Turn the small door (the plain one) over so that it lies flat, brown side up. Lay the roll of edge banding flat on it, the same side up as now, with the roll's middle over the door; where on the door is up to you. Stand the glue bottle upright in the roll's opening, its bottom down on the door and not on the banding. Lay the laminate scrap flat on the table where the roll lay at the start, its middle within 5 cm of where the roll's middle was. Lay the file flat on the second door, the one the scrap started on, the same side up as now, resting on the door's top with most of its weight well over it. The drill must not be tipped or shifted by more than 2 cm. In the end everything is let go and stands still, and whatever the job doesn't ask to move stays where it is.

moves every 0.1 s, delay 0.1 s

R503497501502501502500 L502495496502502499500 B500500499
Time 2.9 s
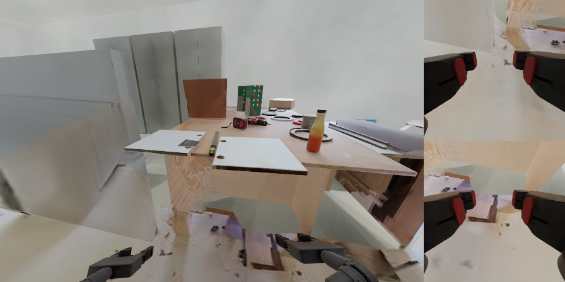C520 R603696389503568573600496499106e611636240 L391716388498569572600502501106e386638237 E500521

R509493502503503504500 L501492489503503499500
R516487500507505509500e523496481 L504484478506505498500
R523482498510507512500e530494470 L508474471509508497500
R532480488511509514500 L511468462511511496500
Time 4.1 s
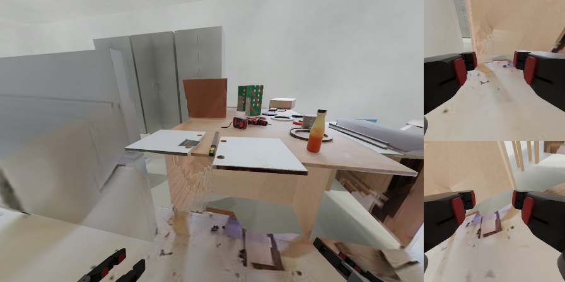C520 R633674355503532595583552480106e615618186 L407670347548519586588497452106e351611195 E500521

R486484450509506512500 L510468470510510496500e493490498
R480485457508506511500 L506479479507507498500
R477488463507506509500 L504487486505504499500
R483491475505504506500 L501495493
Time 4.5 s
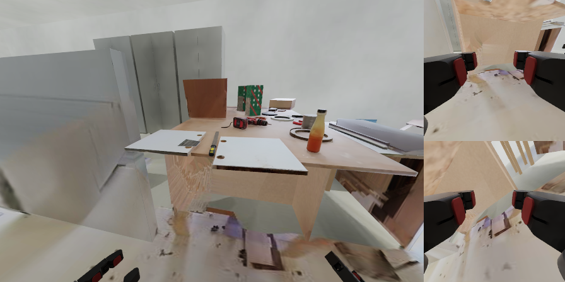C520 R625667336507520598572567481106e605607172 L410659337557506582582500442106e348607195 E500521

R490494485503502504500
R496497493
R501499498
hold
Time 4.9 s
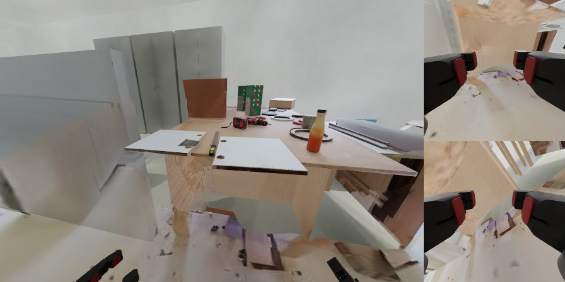C520 R622665332508518598570569481106e600603169 L410659337558506581582500442106e348606195 E500521

hold
R501493501e499494501 L500493500e500492500
R500486501e499487501 L500486500e500485500
R500484500e499482502 L499484500e501482501
R501481500e500481502 L499482500e502480501
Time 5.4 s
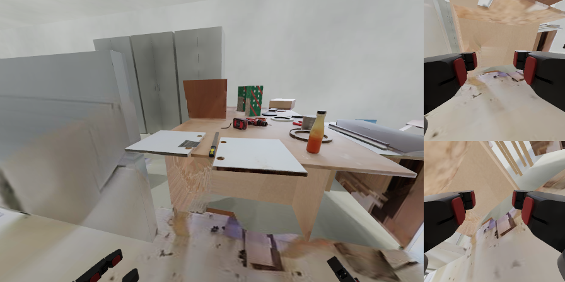C520 R622663332508518598569570481106e600602169 L410657337558507582582500442106e347604194 E500521

R501482500e500482501 L500482500e501481500
R500483501e500481503 L500484500e502481502
R500482501e501480503 L500482500e502480502
R501482500e501482502 L500482500e501481501
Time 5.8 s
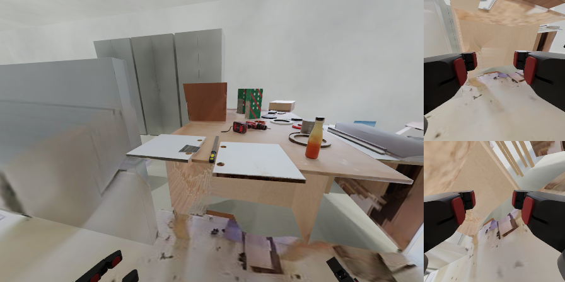C520 R619667338508518598569570481106e598606175 L407662342557507582582500443106e345608200 E500521

R501482500e500483501 L500482500e500482500
R501484501e500483502 L499484500e502482501
R501482501e501481502 L500482500e502481501
R500481501e501482501 L500482500e500482500
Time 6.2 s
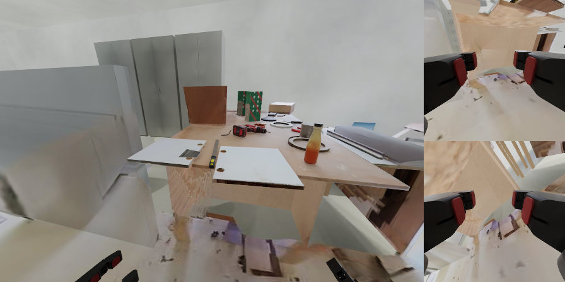C520 R623667334508518598569570482106e603606171 L412661337557506582582500443106e350608194 E500521

R500484500e500481502 L500484500e502481502
R501483500e500480502 L500483500e502480502
R501482500e500482501 L499482500e501481501
R500481501e500483500 L500482500e500482500
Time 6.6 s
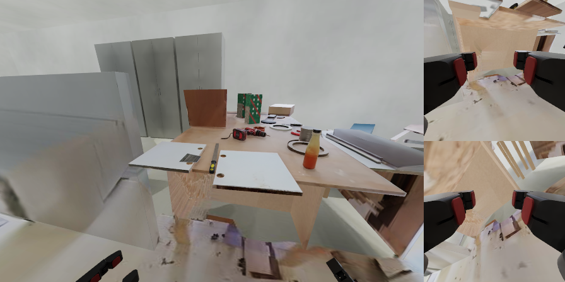C520 R622669334508518598569570481106e601608171 L411663338558506582582500442106e349610196 E500521

R500483501e500482502 L500484500e502482501
R501482500e501481502 L499482500e502481501
R501483500e501482501 L500482500e500482500
R501484500e500482502 L500484500e502481502
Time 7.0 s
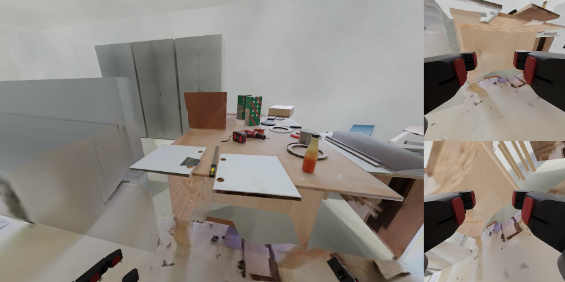C520 R624669336509518598569570481106e601609173 L412663342558506581581500442106e349611200 E500521

R500483500e500481502 L499482500e502480502
R500482500e501482501 L499482500e501481501
R501483500e500481503 L500484500e502481502
R501482501e500480503 L500482500e502480502
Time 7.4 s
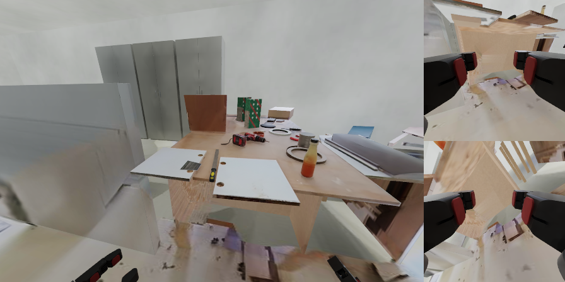C520 R622660335509518598569570481106e600600172 L411655340558507581581500442106e347602198 E500521

R500482501e501482502 L500482501e502481501
R500481501e501483501 L500482500e501483500
R501483501e500482502 L500484500e502482501
R501482500e500481502 L499482500e501480502
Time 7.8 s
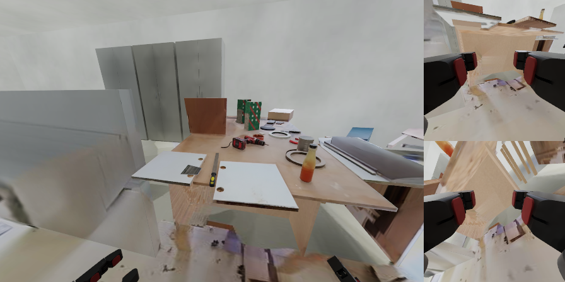C520 R624667336508518598569570481106e602606173 L412662341558507581582500442106e349608199 E500521

R501482500e500482501 L500482500e500481500
R500484500e500481503 L500484500e502481502
R500483501e501481503 L499483500e502480501
R501482501e501482502 L500482500e501481500
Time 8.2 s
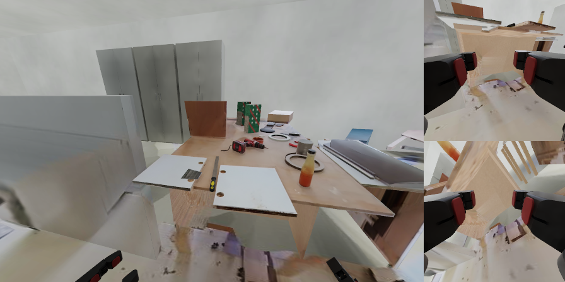C520 R629670333509519598569570481106e607609170 L418664338558506581582500442106e354611196 E500521

R501483500e500481503 L500483500e503481502
R500482500e500480503 L499482500e503480502
R500483500e500481502 L500482500e501481501
R501484500e500481503 L500484500e502481502
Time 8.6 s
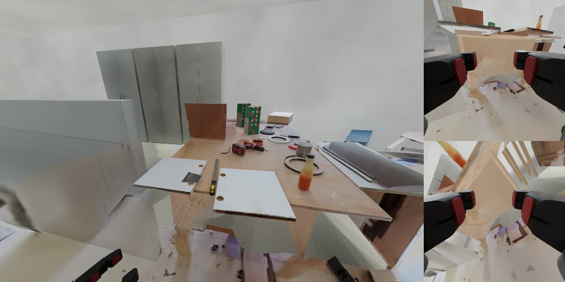C520 R625660335509518598569570481106e602600172 L414655342558506581581500442106e349603199 E500521

R501482501e500479503 L499483500e503480502
R500482501e500481502 L500482500e502481502
R500482500e501482501 L500482500e500481501
R501484500e500481502 L500484500e502481502
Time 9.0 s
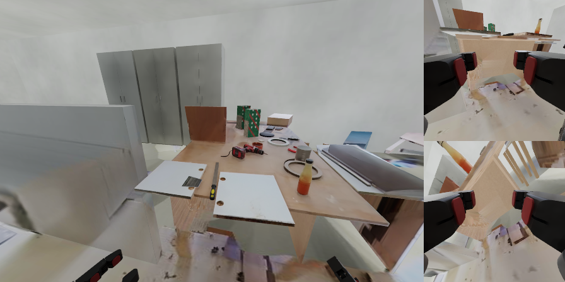C520 R622670335509517598569570481106e599610172 L410665340558506581581500442106e347613198 E500521

R501482500e500480502 L500482500e502480501
R500481501e501481501 L500481500e501481501
R501483501e500481503 L499484500e502481502
R501482500e500480503 L499483500e503480502
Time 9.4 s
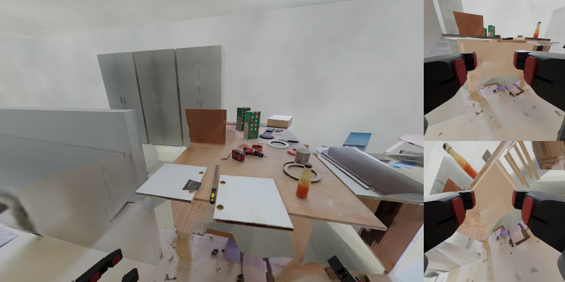C520 R625666337508518598569570482106e605606174 L414660340557507582582500443106e352608197 E500521

R500482500e500481502 L500482500e502481501
R501484500e500481503 L500484500e503481502
R501482501e500480503 L500482500e503479502
R500482501e500481502 L500481500e501480501
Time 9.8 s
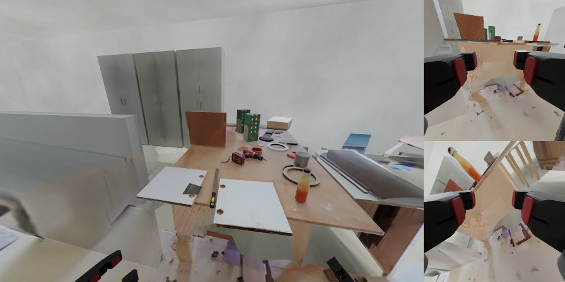C520 R624667336508518598569570481106e603605173 L412661340557507582582500443106e350608197 E500521

R500481501e501482501 L500482500e500481501
R501483500e501481503 L500484500e502481502
R501483500e500480502 L500482500e502481501
R501483500e500482502 L500482500e501482501
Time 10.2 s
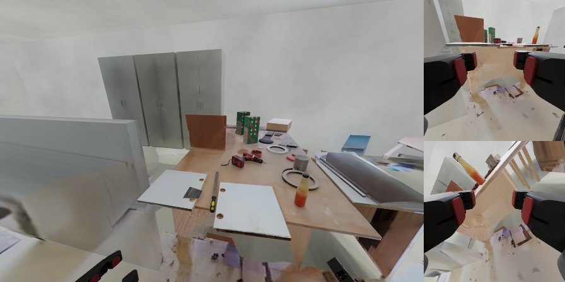C520 R625668336508519598569570481106e603606174 L413661342558507581582500442106e351608199 E500521

R500482501e500482501 L500483500e500482500
R500484501e500481502 L500484500e502481502
R501482500e501480502 L499482500e502480501
R501482500e501481501 L499481500e501481500
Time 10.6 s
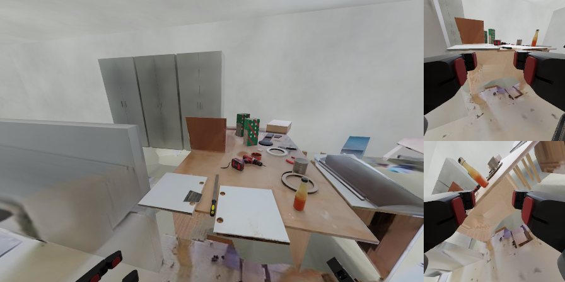C520 R625668335509518598569570481106e603607173 L413661340558506581582500442106e350609198 E500521

R501483500e500481503 L500484500e503481502
R500488500e500486503 L500489500e502486502
R501495500e500494502 L500495500e501494501
Re500499502 Le501498501
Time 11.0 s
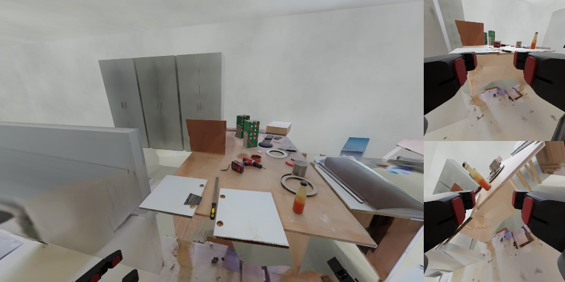C520 R625668335508518598569570482106e604607172 L413662339557506582582500443106e351609196 E500521

Re500499502 Le501498501
Re501499502 Le502498501
Re501499502 Le502498501
hold
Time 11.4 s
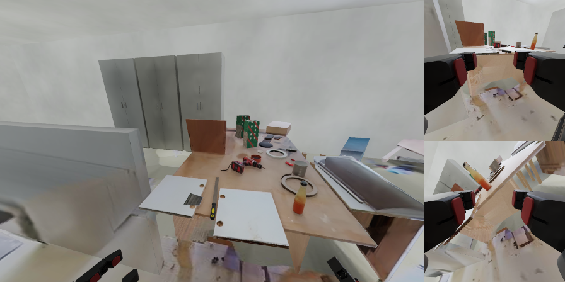C520 R625668335508518598569570482106e604606172 L413662339557506582582500443106e351609196 E500521

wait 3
R500493500e498494501 L500492501e499492500
R500486500e498487501 L500485500e499485500
R500484500e499482502 L500484499e502482501
R500481501e500481502 L500482500e502481501
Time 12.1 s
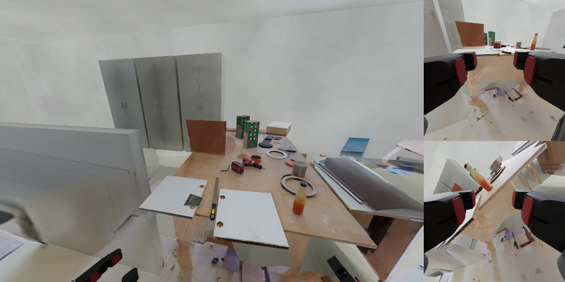C520 R624668332508518598569570481106e603608169 L412663336557507582582500443106e350610193 E500521

R500482501e500482501 L500482501e500482501
R500484500e500481502 L500484500e502481502
R500482500e500479502 L500482500e502480501
R500482500e500481501 L500481500e501481501
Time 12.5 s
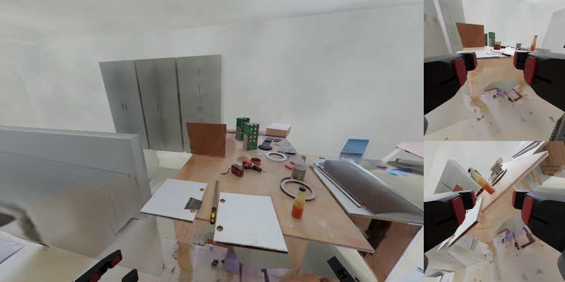C520 R626666336508518598569570481106e604605172 L414660340557507582582500442106e351607198 E500521

R500483500e499484500 L500483500e500484500
R500492500e499490502 L499493500e502490501
R500497500e500495502 L500497500e501496501
Re500499501 Le501499501
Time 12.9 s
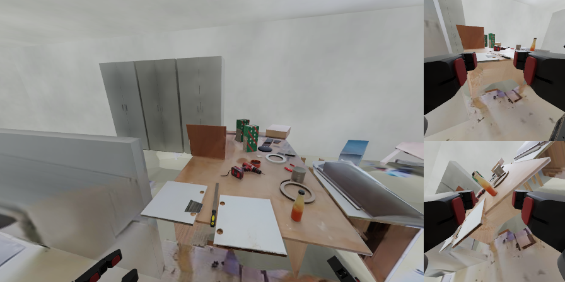C520 R624667337508518598569570482106e603607174 L412662340557507582582500443106e350609197 E500521

Re500499501 Le501499501
Re500499501 Le501499501
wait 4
E500625
E500625
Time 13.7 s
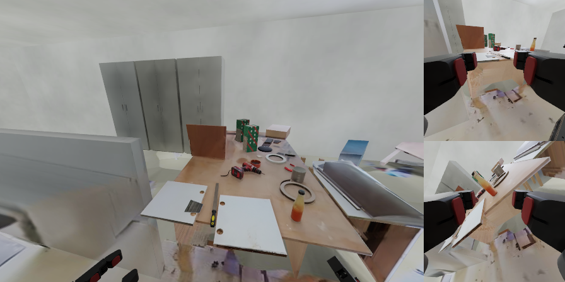C520 R624668337507518598569570482106e603607174 L413662340557507582582500443106e350609197 E500527

E500577
E500519
hold
hold
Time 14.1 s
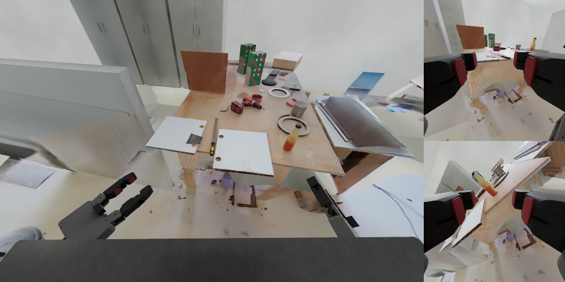C545 R626659332508518598569570482106e605599169 L415654337558507581582500442106e352601195 E500546

B502496500
B504492500
B506488500
B508485500
B509484500
B510483500
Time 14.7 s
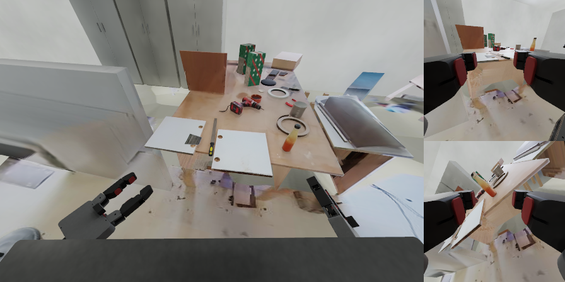C545 R627659333508518598569570482106e605599169 L415654337558507581582500442106e352601195 E500546

B510483500
B510483500
B509483500
B509483500
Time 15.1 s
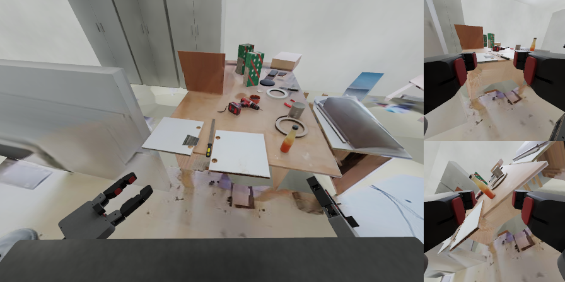C545 R626663334507518598569570482106e605602170 L415657336557507582582500443106e353604193 E500546

B509484500
B507488500
B505492500
B503495500
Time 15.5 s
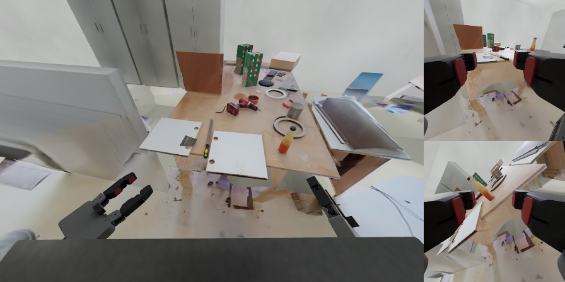C545 R625660330508518598569570482106e602600167 L413655334558507581582500442106e350602192 E500546

hold
hold
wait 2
L504501502498500498500
L509503503496500495500
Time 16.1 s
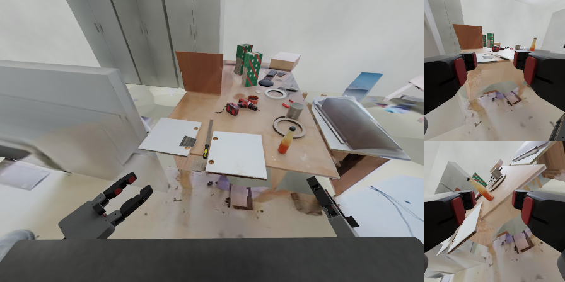C545 R624660330508518598569570482106e602600167 L413655334558507581582499442106e349602192 E500546

L518506505492500491500
L526510508489501487500
L533512510486501483500
L537513511484500481500
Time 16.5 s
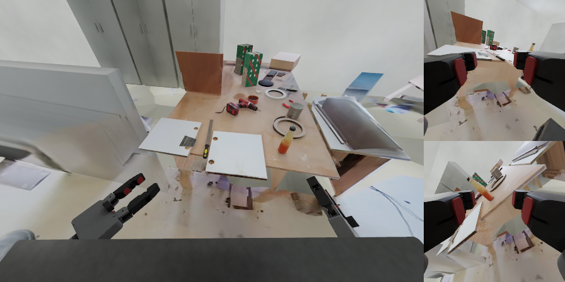C545 R624660330508518598569570482106e602600167 L424660337560509580579474444106e349606197 E500546

L539514511484500481500
L539514512484501481500
L539515512483501480500
L539514513483500480500
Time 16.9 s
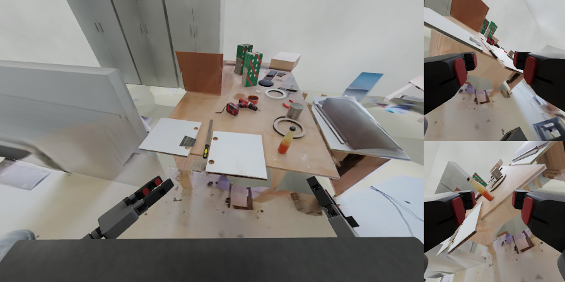C545 R624660330508518598569570482106e602600167 L441666342564510576565439454106e350613206 E500546

L539514513484500480500
L539513513484500480500
L539513513484500481500
L540513512484501481500
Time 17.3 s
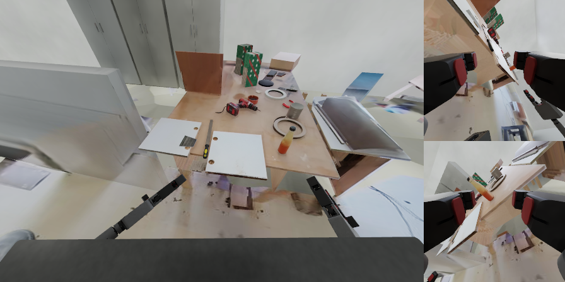C545 R624660330508518598569570482106e602600167 L458672347567510574543414473106e355621218 E500546

L540513512484501480500
L539513513484500480500
L534510512486500483500
L529509511488500485500
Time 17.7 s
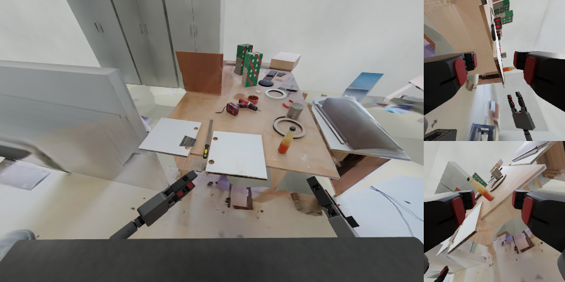C545 R624660330508518598569570482106e602600167 L474679352570508571516401495106e362627229 E500546

L521506507491500489500
L513503505495500493500
L506501503498500497500
hold
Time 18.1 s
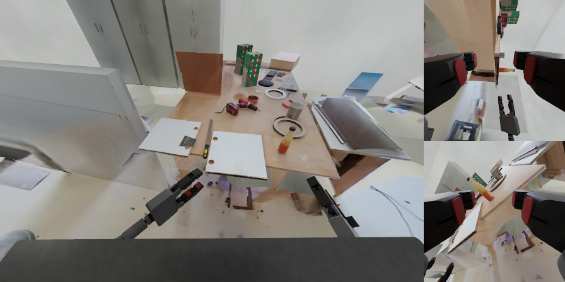C545 R624660330508518598569570482106e602600167 L480681354571507570505400504106e367629236 E500546

hold
hold
hold
L504499503
L508499507
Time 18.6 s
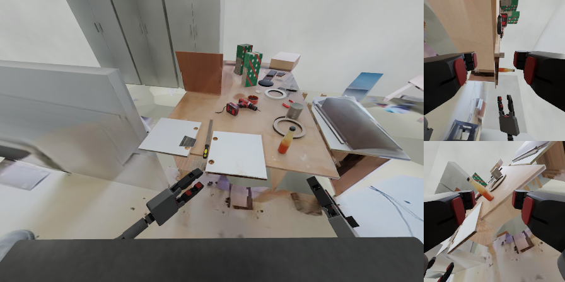C545 R624660330508518598569570482106e602600167 L481681355571506570505400504106e368630237 E500546

L516498515500500500488
L522498521500500500488
L528496526500500500488
L531495530500500500493
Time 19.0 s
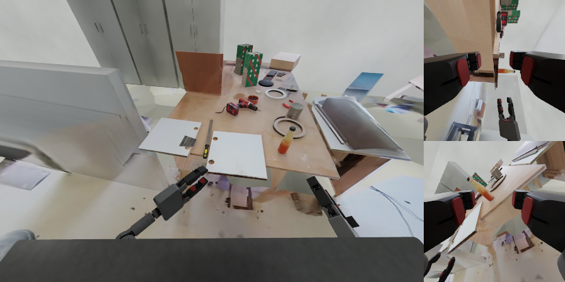C545 R624660330508518598569570482106e602600167 L490681363571507570505400505064e375632242 E500546

L527497526500500500491
L523496522500500499477
L516498515500500500470
L510498509500500500478
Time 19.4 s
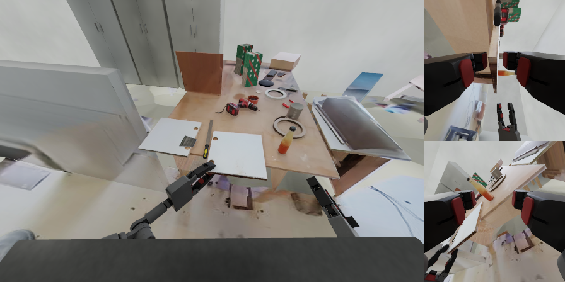C545 R624660330508518598569570482106e602600167 L500680372571507570506400504028e384633250 E500546

L506499506500500499492
L504499504500500500494
L502499502499500499490
L501499501
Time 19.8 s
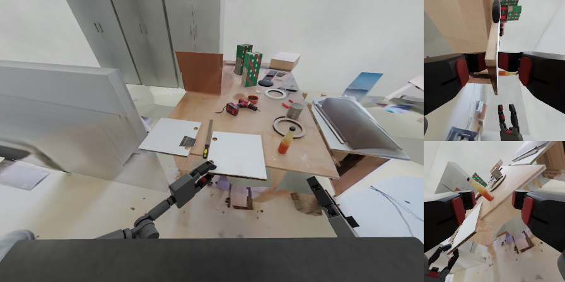C545 R624660330508518598569570482106e602600167 L502679374571506570506400503002e386633252 E500546

hold
hold
hold
hold
L500493501499500500498
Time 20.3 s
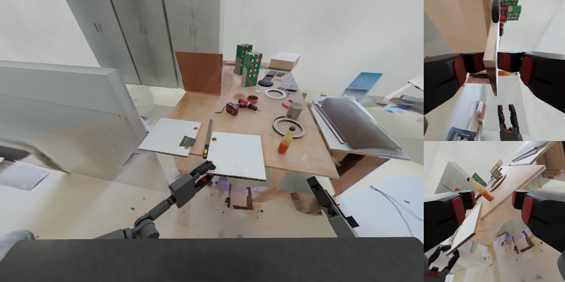C545 R624660330508518598569570482106e602600167 L501680374571507570506400503002e386633251 E500546

L501486501498500502498
L502474502499500505498
L503465502500500507498
L506457502503501510498
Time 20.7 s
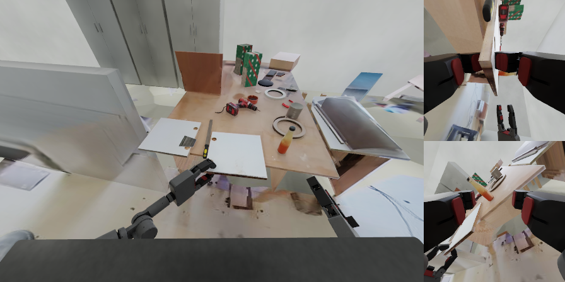C545 R624660330508518598569570482106e602600167 L502671374570513570511401508002e386634245 E500546

L508451503506502514498
L509449506507504515498
L510451508508505516498e520500514
L513452509508505517498
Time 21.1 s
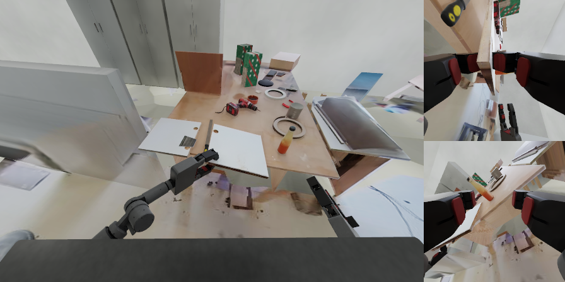C545 R624660330508518598569570482106e602600167 L506653376571521568528404500002e394635242 E500546

L515452510507506518498
L516454511506507519498e510484563
L517454513506507520498
L517456514507508520498
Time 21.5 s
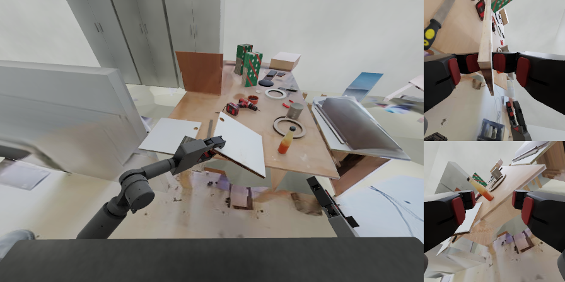C545 R624660330508518598569570482106e602600167 L514632380569536563554417489002e401627265 E500546

L518458514507509520498
L518462514507510519498e507442571
L518464514508511519499e505435563
L516467514508512519498
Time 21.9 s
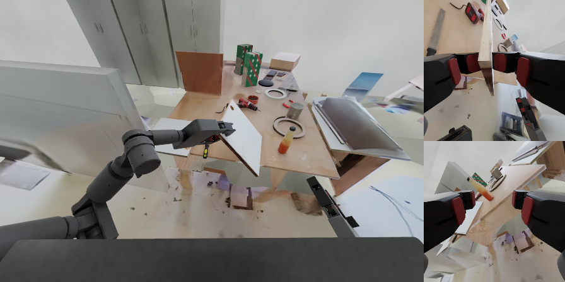C545 R624660330508518598569570482106e602600167 L521617386565550557573437473002e406607293 E500546

L516471512508512518499
L515475511509513516499
L515477510509514516499e507443522
L512481509510514515499e507449516
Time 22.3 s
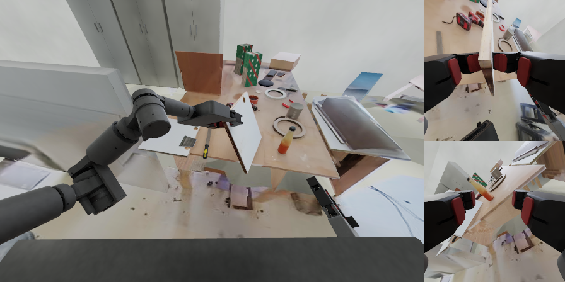C545 R624660330508518598569570482106e602600167 L527608391561561552579460454002e411583307 E500546

L510482508511515514499
L508488506511515513498
L506490505511515513498
L504492504512516512498
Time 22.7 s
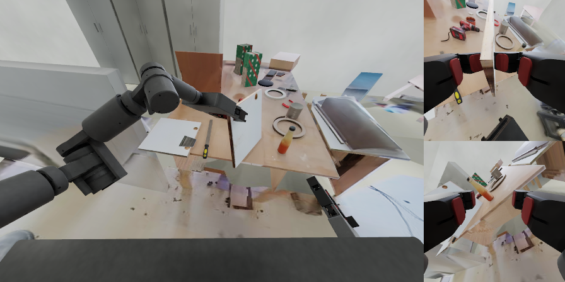C545 R624660330508518598569570482106e602600167 L530603394559565548573483434002e413567310 E500546

L502494503513516511498
L500497502513516510498e501498500
L499499501513516510498e500503500
L497501500514515509498
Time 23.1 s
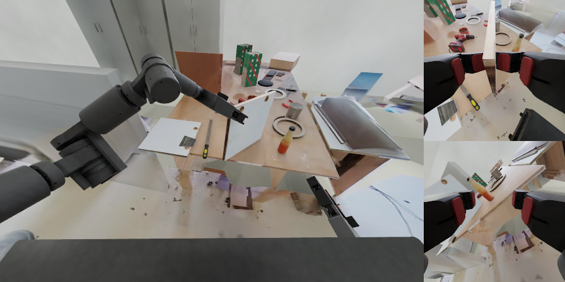C545 R624660330508518598569570482106e602600167 L531602395560566546556506418002e413564311 E500546

L497502498515515508498
L494506497516515508498
L493507497516515507498
L491510495516515506498e483533495
